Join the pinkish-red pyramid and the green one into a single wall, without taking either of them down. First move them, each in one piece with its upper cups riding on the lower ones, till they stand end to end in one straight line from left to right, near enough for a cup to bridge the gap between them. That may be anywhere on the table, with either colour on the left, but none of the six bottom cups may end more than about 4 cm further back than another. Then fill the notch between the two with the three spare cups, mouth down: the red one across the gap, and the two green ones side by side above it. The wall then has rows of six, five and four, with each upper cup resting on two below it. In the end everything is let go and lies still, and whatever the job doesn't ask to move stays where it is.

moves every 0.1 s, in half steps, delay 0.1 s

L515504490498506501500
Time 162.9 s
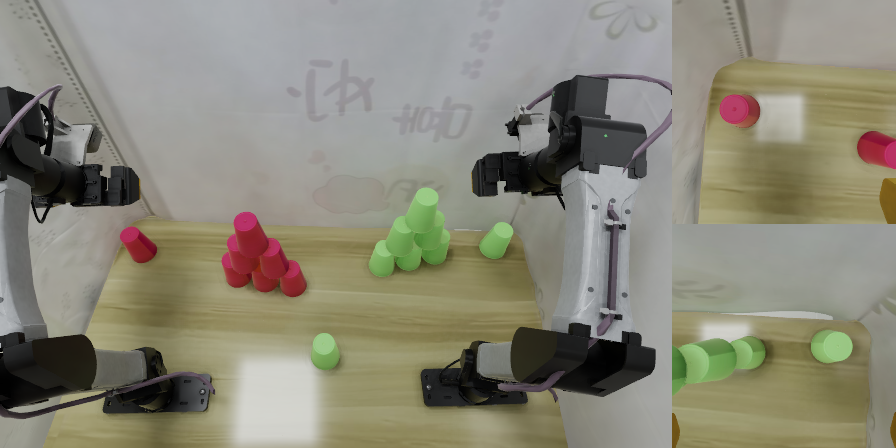C558 R575642361498588548600501503094 L398642356500588547600498504094

L530508483495512504500
L562514462492526506500
L584512445492538509500
L604512425492550509500
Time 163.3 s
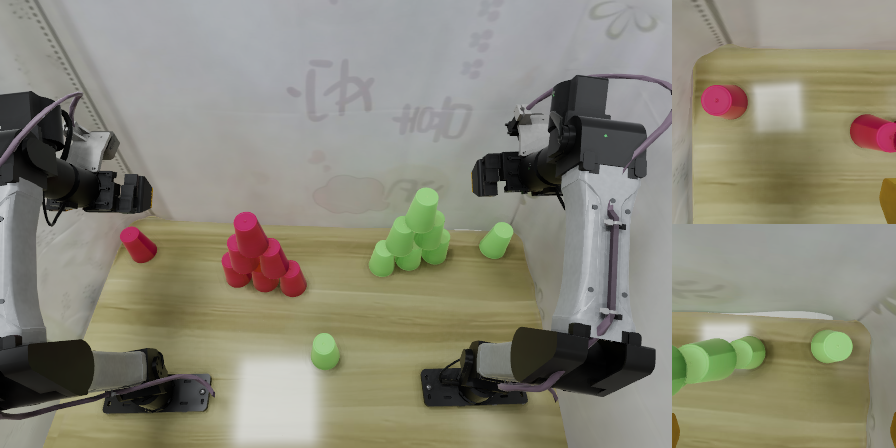C558 R575642361498588548600501503094 L405646354503591541600499494094

L614516418494556508500
L617524415494560505500
L617528415494562502500
L614530415494560499500
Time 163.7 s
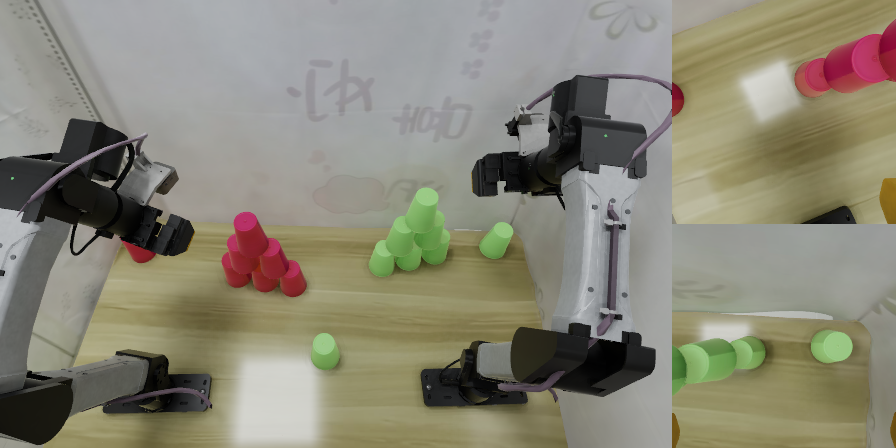C558 R575642361498588548600501503094 L426650340514593533591501459094

L612530416495558497500
L611532417496556493491
L615532422500554490491
L615538419501554489490
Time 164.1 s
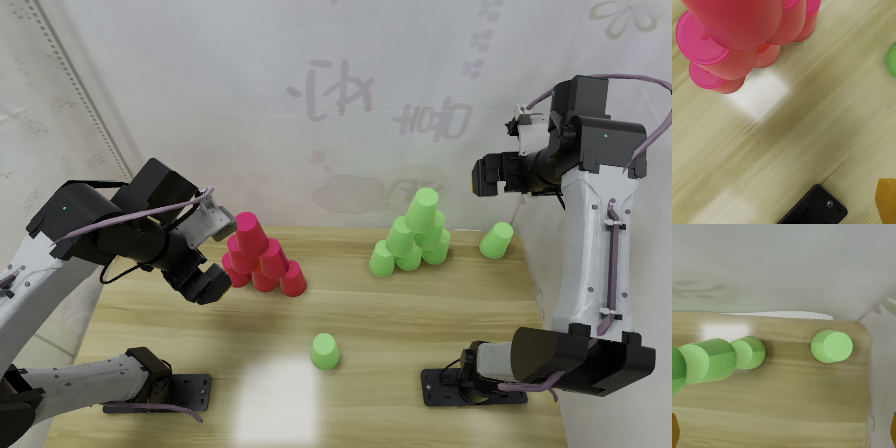C558 R575642361498588548600501503094 L447656326525594521567499426088

L615544419501552489494
L610554420504548489493
L608562427505546491495
L600580439506536495500
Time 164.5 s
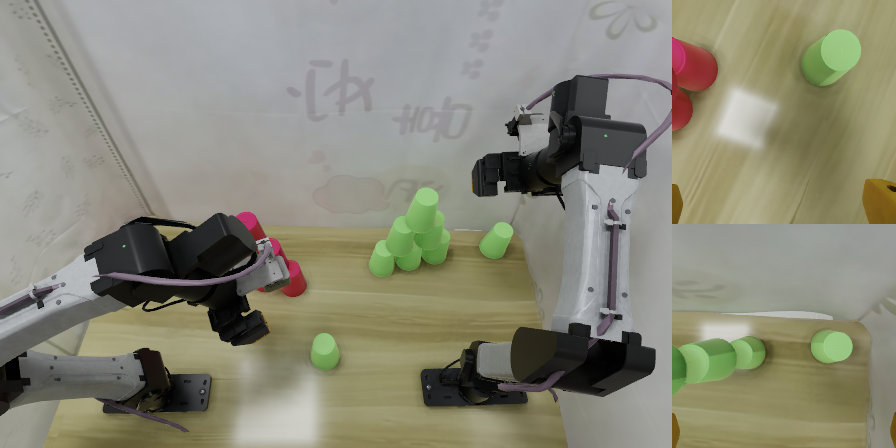C558 R575642361498588548600501503094 L468665312539591512537497407078

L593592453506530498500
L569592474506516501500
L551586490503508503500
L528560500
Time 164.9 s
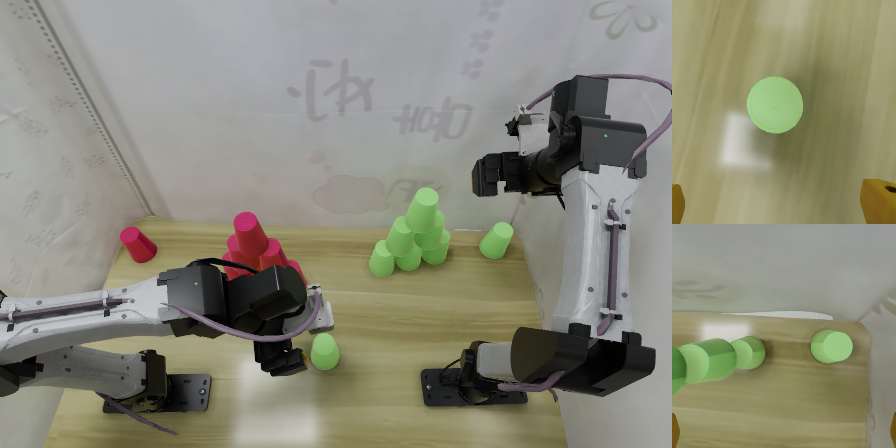C558 R575642361498588548600501503094 L484680305543590508520499402077

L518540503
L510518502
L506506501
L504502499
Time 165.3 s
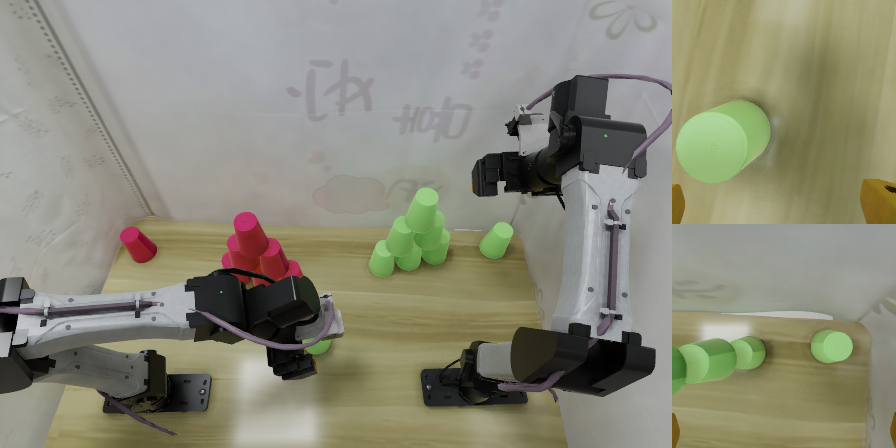C558 R575642361498588548600501503094 L487687305541591507519499402077

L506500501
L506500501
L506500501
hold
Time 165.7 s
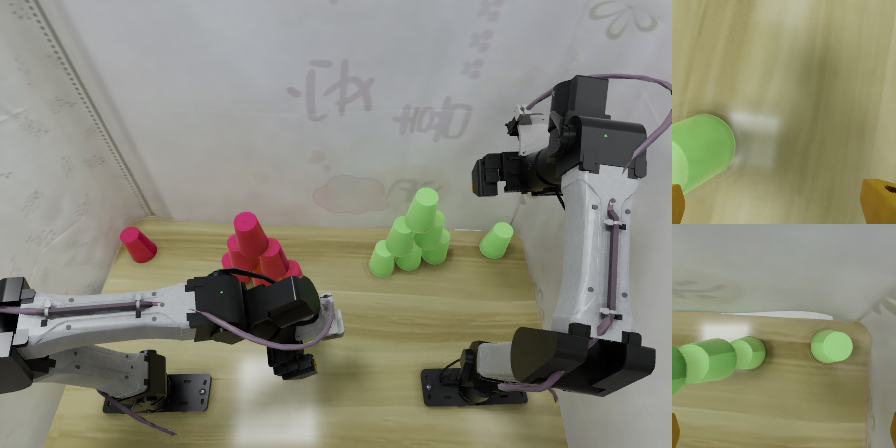C558 R575642361498588548600501503094 L487687305542591508519500402077

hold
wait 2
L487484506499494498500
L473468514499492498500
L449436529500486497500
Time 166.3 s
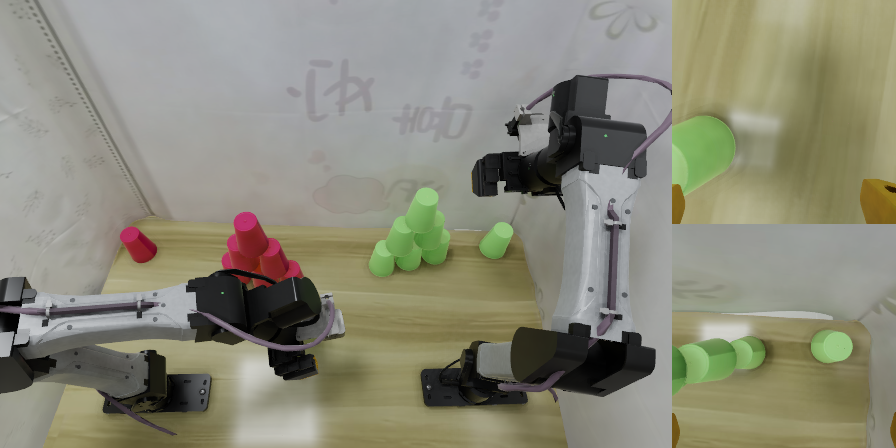C558 R575642361498588548600501503094 L486687305541591508519500402077

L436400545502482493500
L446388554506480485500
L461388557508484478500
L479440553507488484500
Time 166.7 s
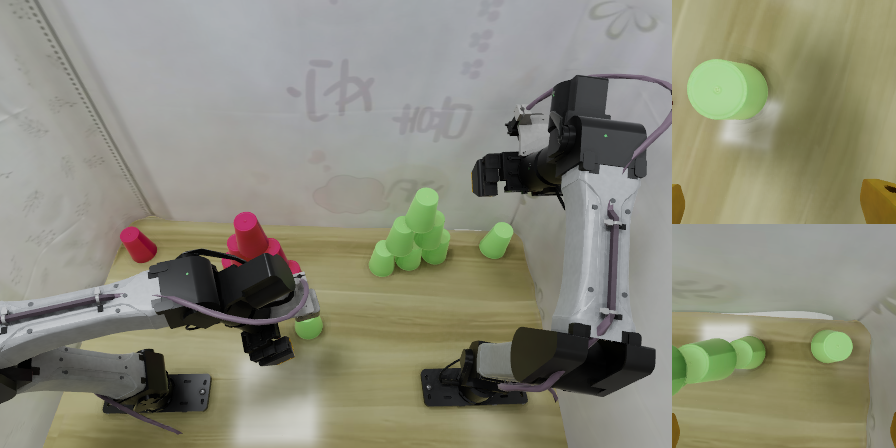C558 R575642361498588548600501503094 L475678311537592512531500405077

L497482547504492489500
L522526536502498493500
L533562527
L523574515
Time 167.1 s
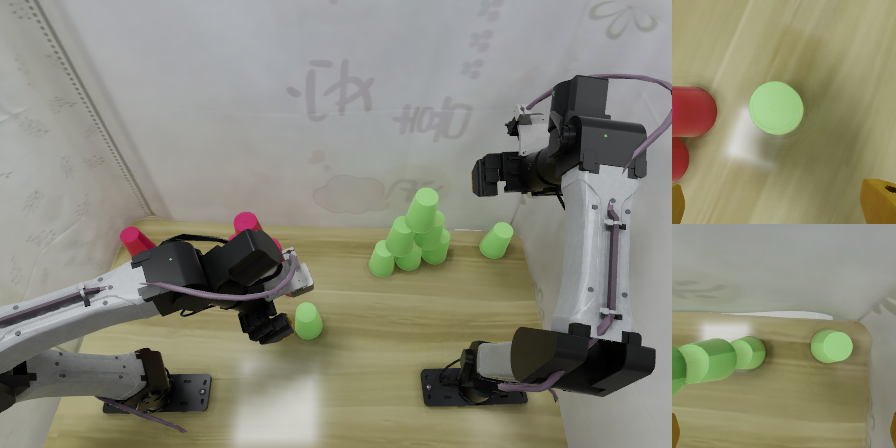C558 R575642361498588548600501503094 L476677319542589518537502407077

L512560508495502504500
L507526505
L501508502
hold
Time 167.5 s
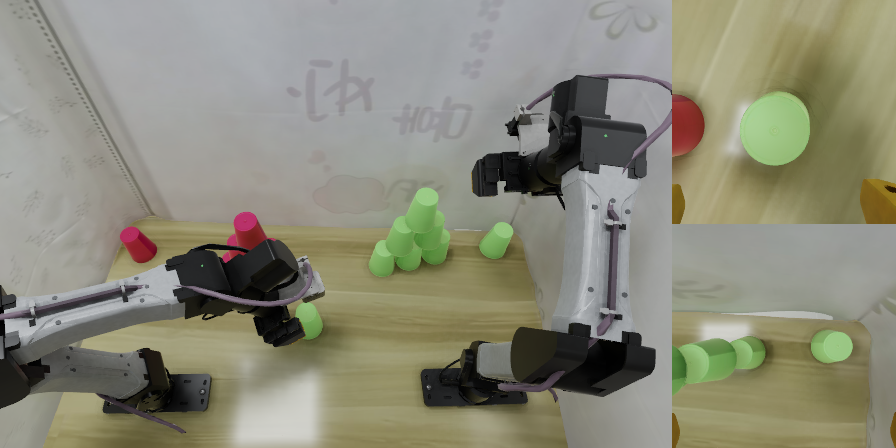C558 R575642361498588548600501503094 L478686320540590517537501407077

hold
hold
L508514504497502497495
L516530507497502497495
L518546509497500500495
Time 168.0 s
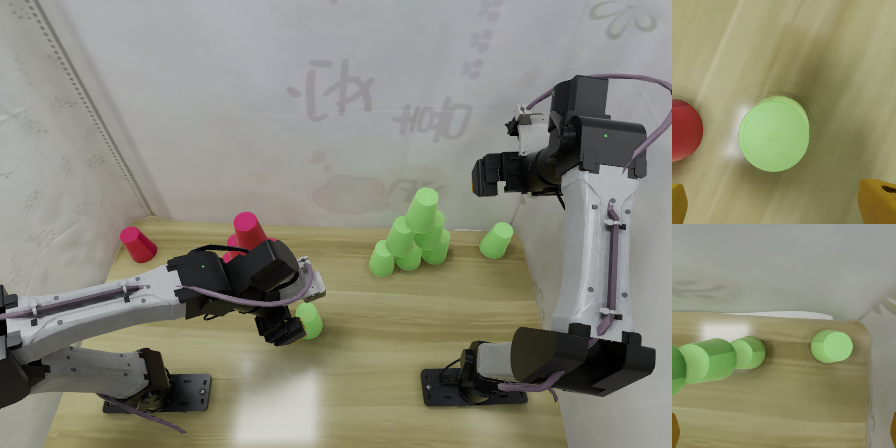C558 R575642361498588548600501503094 L480687321542589517537501407073

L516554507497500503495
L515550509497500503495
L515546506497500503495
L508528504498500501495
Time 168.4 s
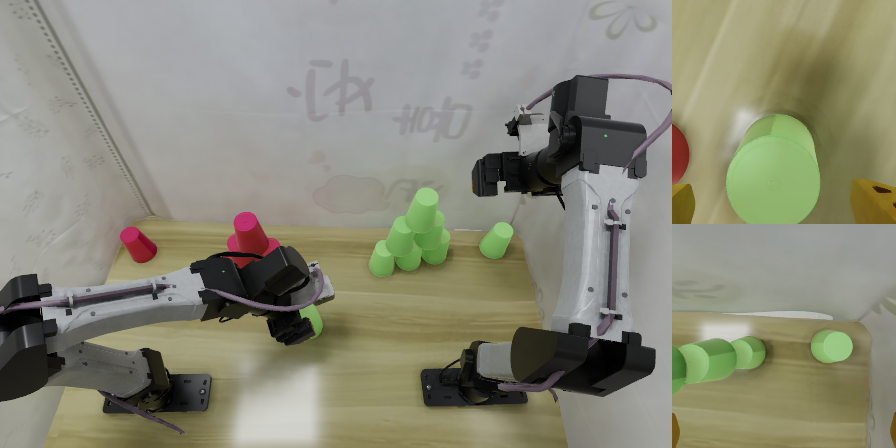C558 R575642361498588548600501503094 L483696322542589517536501407067

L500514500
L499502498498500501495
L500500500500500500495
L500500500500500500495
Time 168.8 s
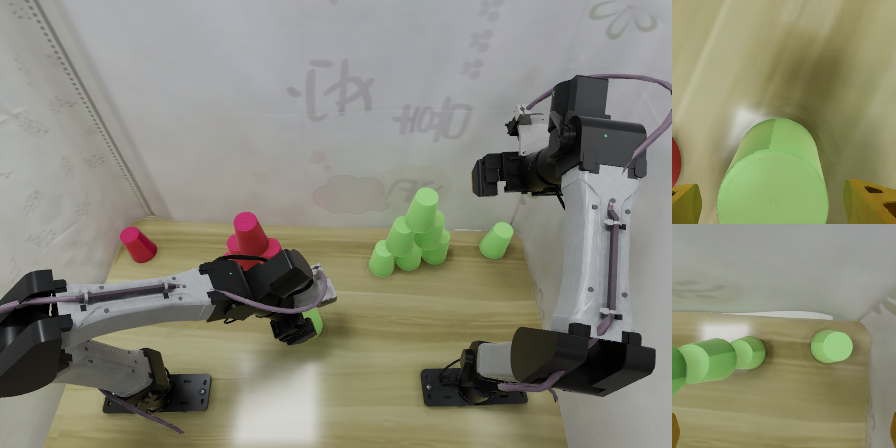C558 R575642361498588548600501503094 L484698323541590516536500407060

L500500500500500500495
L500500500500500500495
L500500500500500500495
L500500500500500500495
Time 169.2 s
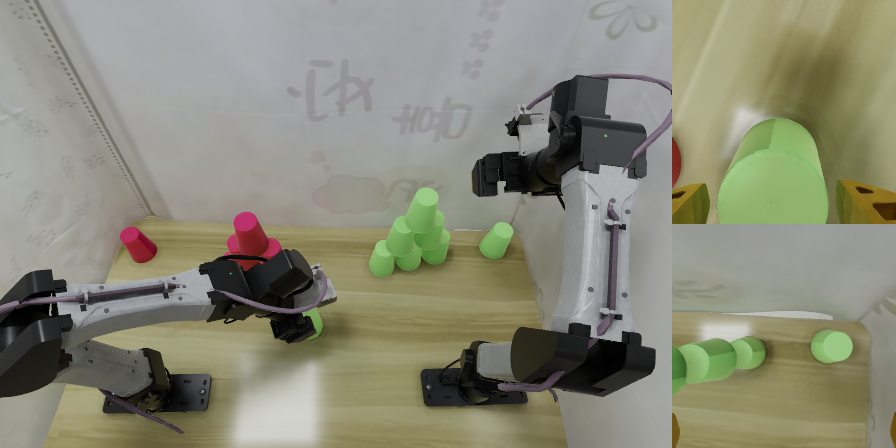C558 R575642361498588548600501503094 L484698323541590516536500407054

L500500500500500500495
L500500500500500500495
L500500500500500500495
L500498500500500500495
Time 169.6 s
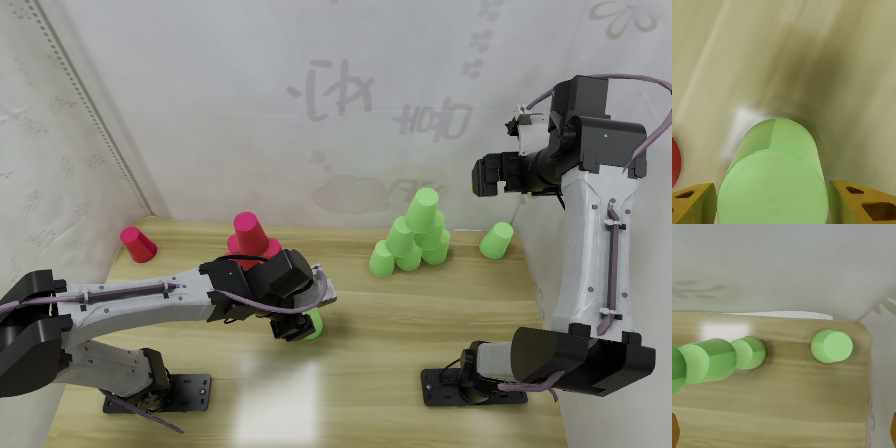C558 R575642361498588548600501503094 L484698323541590516536500407047

L500500500500500500495
L500500500500500500495
L500500500500500500495
L500498500500500500495
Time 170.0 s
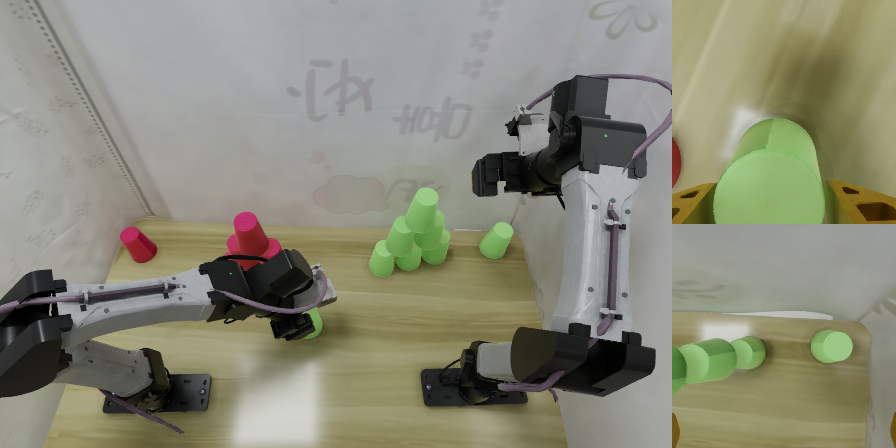C558 R575642361498588548600501503094 L484698323541590516536500407044

L500482500502500493508
L500462500506500488500
L502438493509502480500
L504416489513506474500
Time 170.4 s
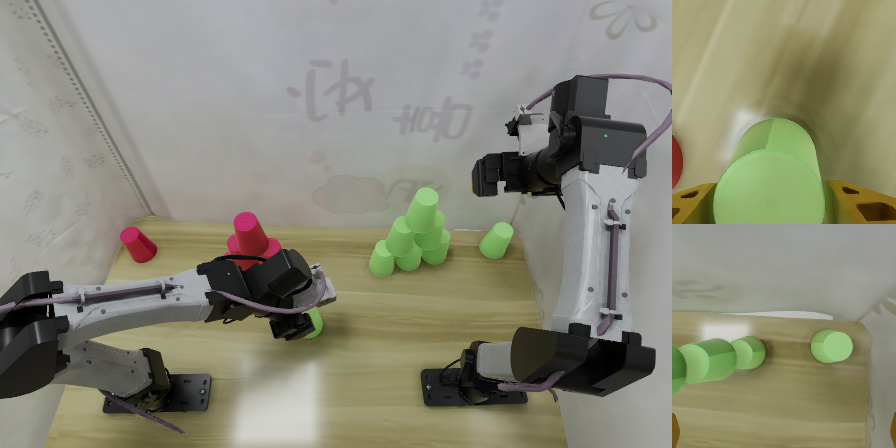C558 R575642361498588548600501503094 L484696323543588518536501407044

L519410456510520481500
L533412424508534491500
L562418395504548499500
L581414387504554499500
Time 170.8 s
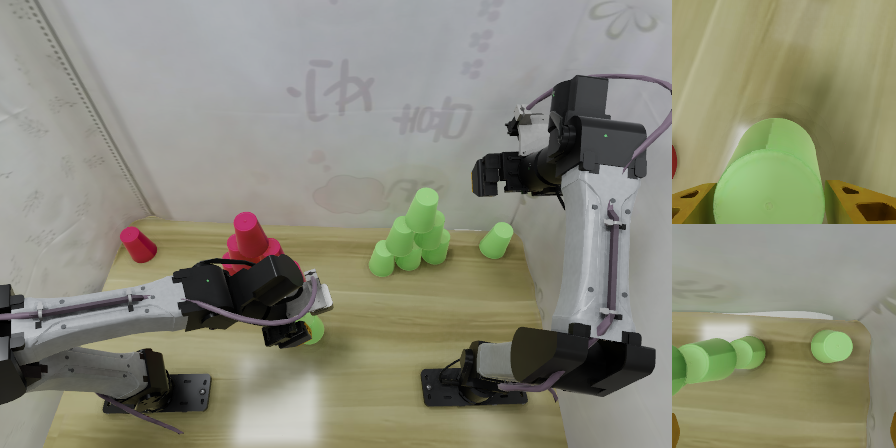C558 R575642361498588548600501503094 L485687314549586514526502403044

L584448385501556504500
L577480383498554510500
L561514407496542508500
L548530430498532504500
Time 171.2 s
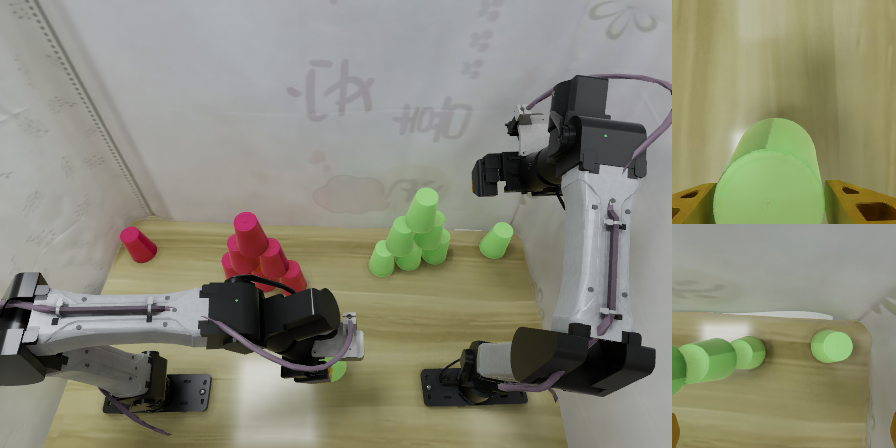C558 R575642361498588548600501503094 L497683295545589500497501400044

L532530461499520498500
L522528477499512498500
L508532488499508498500
L498542488
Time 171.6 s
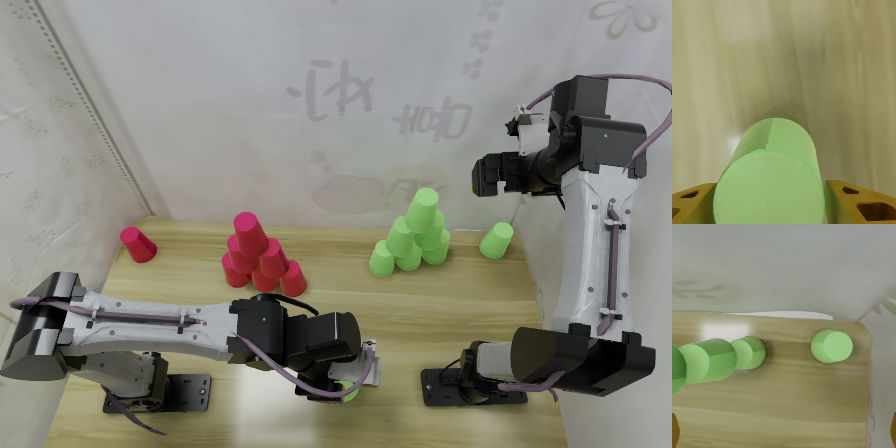C558 R575642361498588548600501503094 L502688290545589495488501401044

L496544488
L497542490
L498538491
L497536490
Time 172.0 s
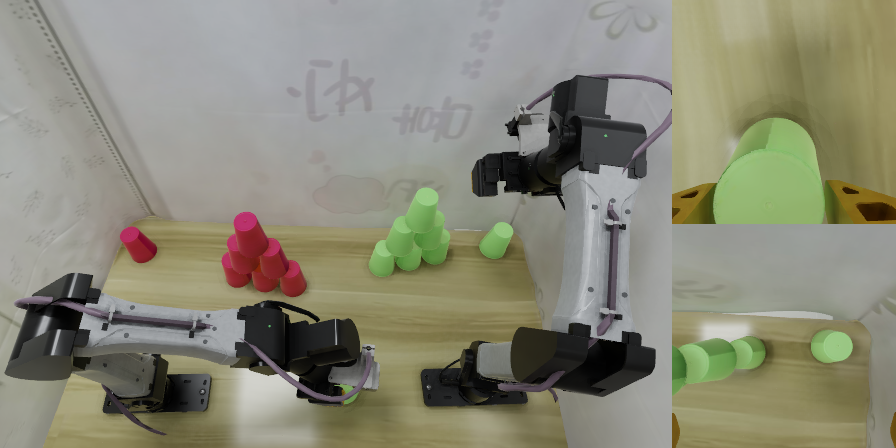C558 R575642361498588548600501503094 L502694290545589495487500401044

L500524490
L498514491
L500506490
L500504490
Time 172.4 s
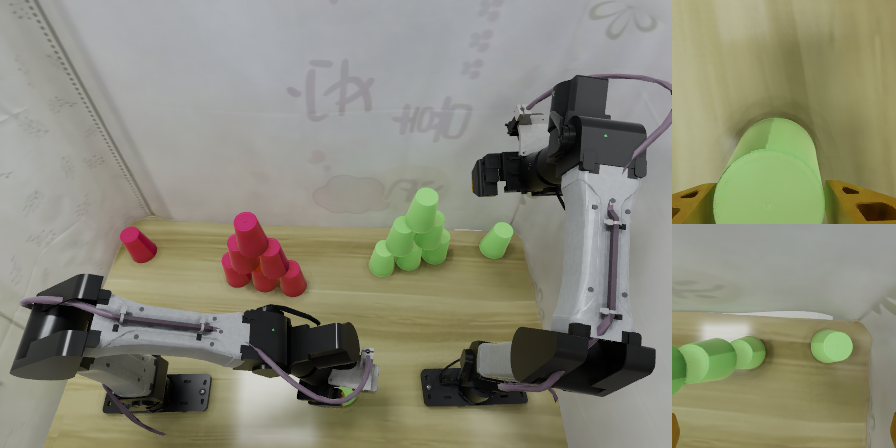C558 R575642361498588548600501503094 L502698290544590495487500401044

L500504490
L500504490
L501502492
L501502494
hold
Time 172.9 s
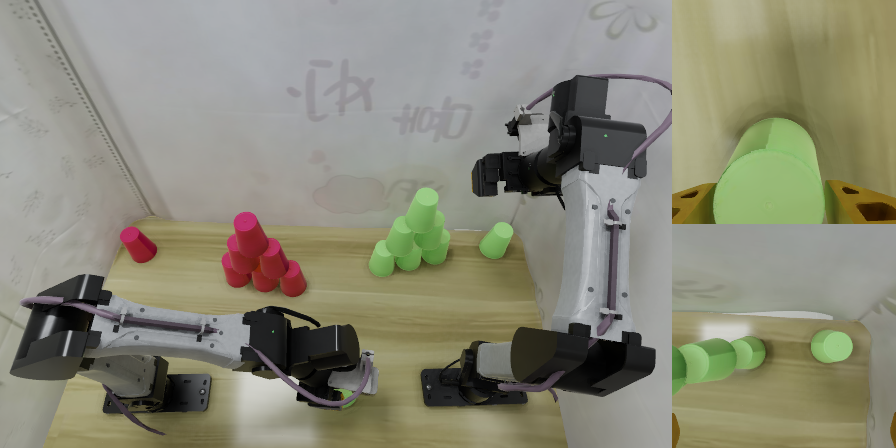C558 R575642361498588548600501503094 L502698289544590494486500401044

hold
hold
L500500500500500500521
L500500500500500500521
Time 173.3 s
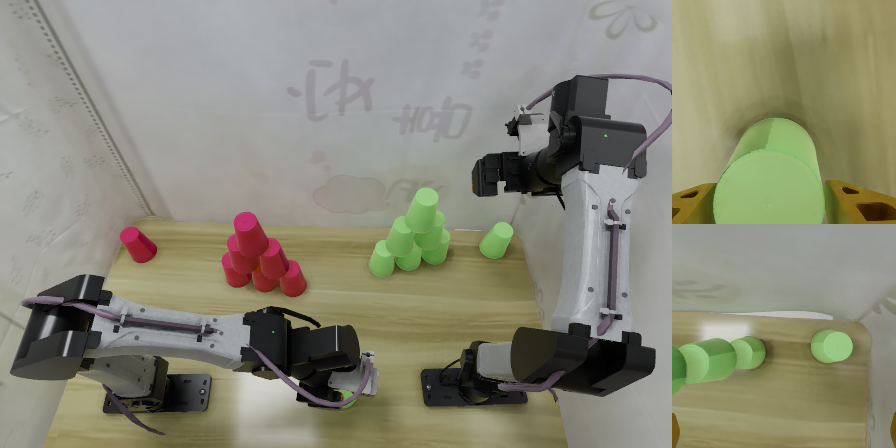C558 R575642361498588548600501503094 L502698289544590494485500401049

R488512492501500494500 L500484500501498494512
R475526482500498490500 L500466500501498489500
R454546463505498481500 L492440506499496483500
R445554449510500474500 L486414514499494477500
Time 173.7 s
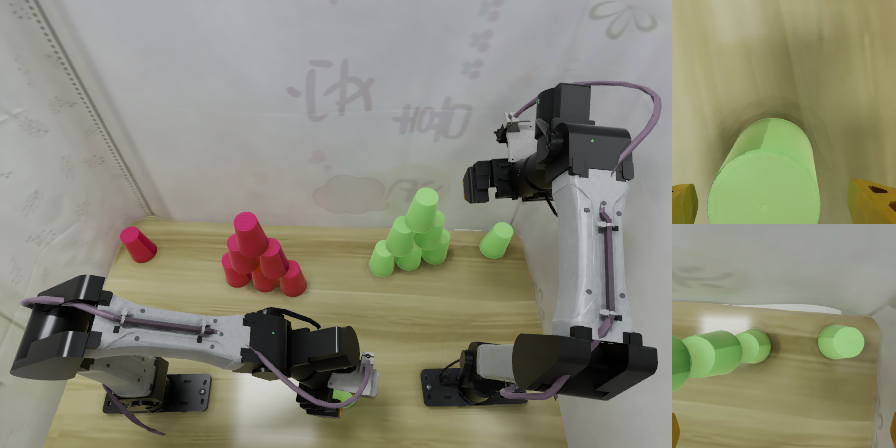C558 R570647360498589546600499507094 L502698288544589493485500401065

R444566440514506473500 L458396540492482481500
R450572445518512472500 L431398561485470491500
R455578454524520478500 L413402586479458496500
R461576462529526484500 L411398590476452496500
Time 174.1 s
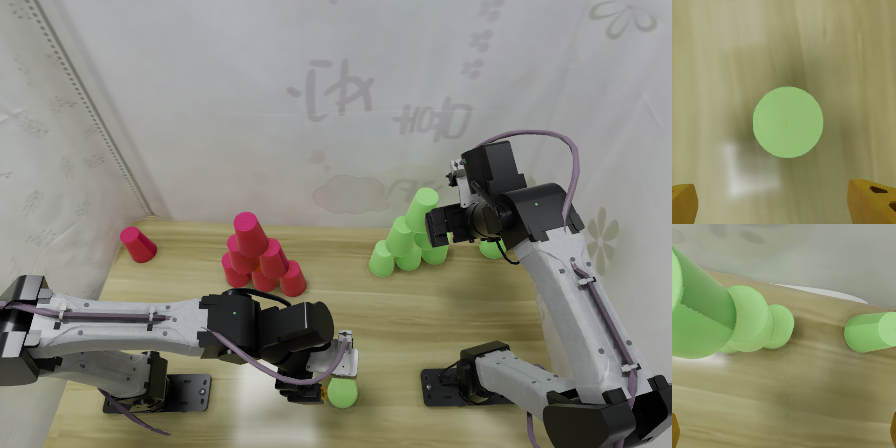C558 R556661350504586550598486515094 L492686294547588493493496400065

R463576471536532494490 L414394594475446492500
R463574476541532500490 L414392594476444489500
R460582479549532509484 L408406593477442491500
R455588483555532514488 L406418590478440489500
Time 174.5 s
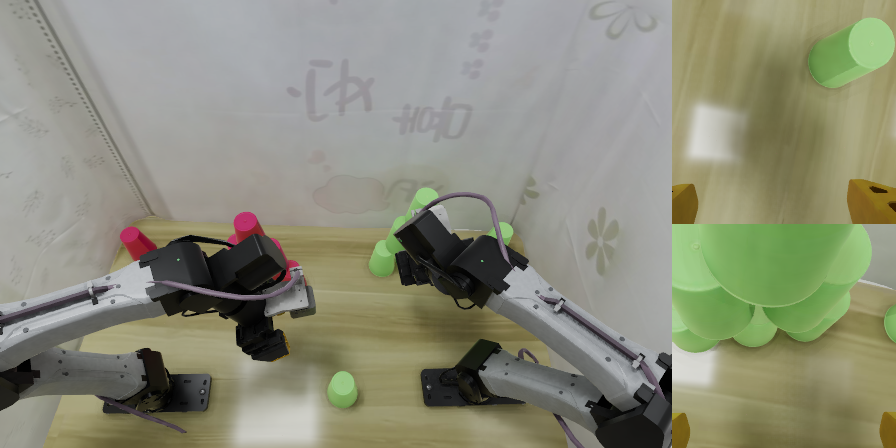C558 R544678342509579560597480511082 L474676309543590494525482405065

R457592489560530523484 L407432586481440490505
R461594496562528529489 L406442581481440490505
R476580509556524527495 L406458581477436491505
R490566519546520522500 L408474583471430493500
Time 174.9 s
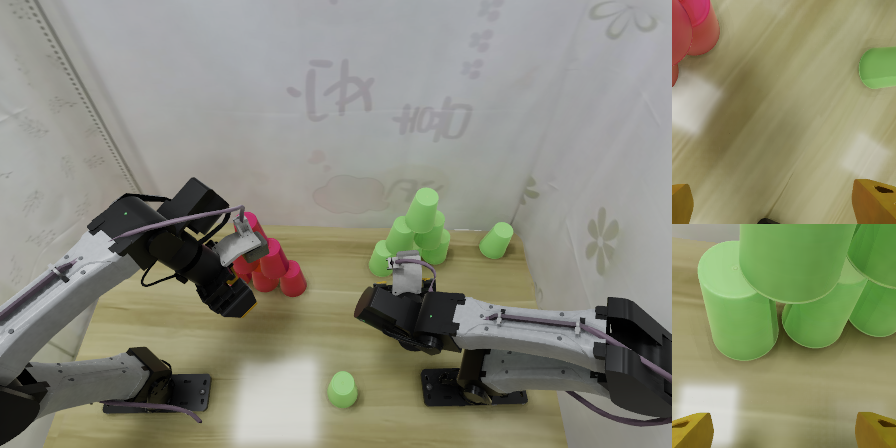C558 R532698338504563578600491502063 L455670323543590497560469426070

R504544533534516513500 L414496581461426493505
R513536538524510501500 L417508578457422494500
R519524542514508491500 L426518573454420494505
R523518541507504484500 L432524571449416495500
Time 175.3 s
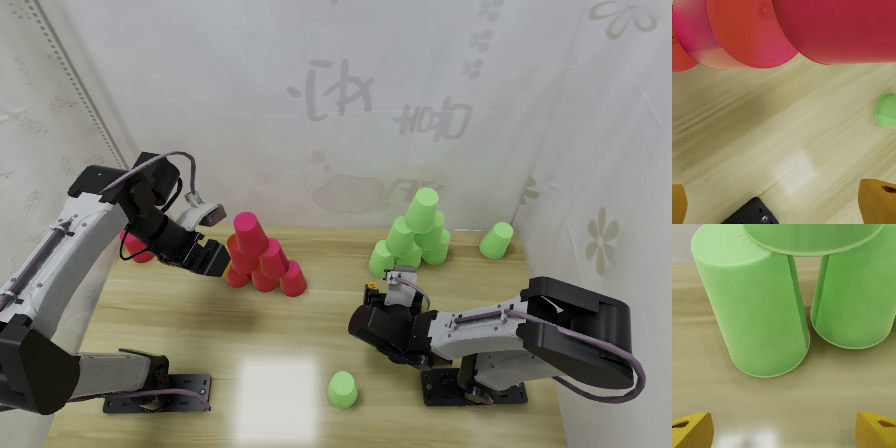C558 R528708343501550586600507495063 L440673336545589493583455466075

R519508526505502483500 L441530566446414497500
R513504513502498483500 L445534565443412500500
R508502504501498489500 L454538564443410503500
R507498505502500493500 L458542563441408507500
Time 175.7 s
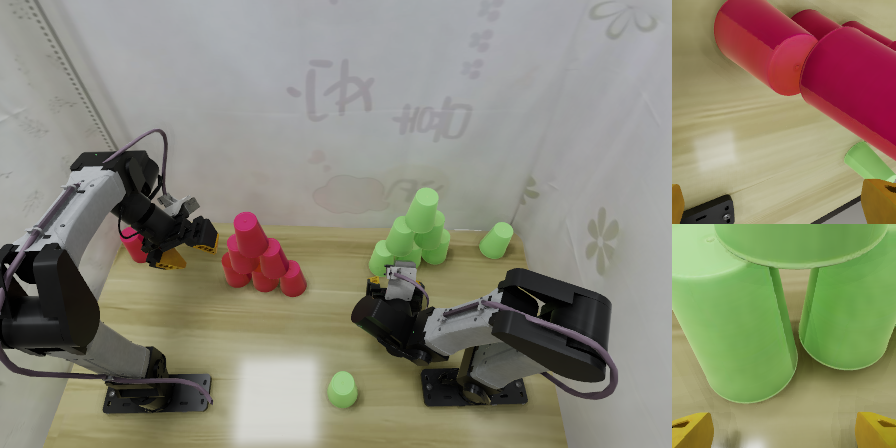C558 R530710347504548587600503494063 L430682346549585484587454518077

R507498502 L466546559439406508500
R505498503 L468550559438406512500
R505498503 L482554554436404513500
R505498503 L492558548435404515500
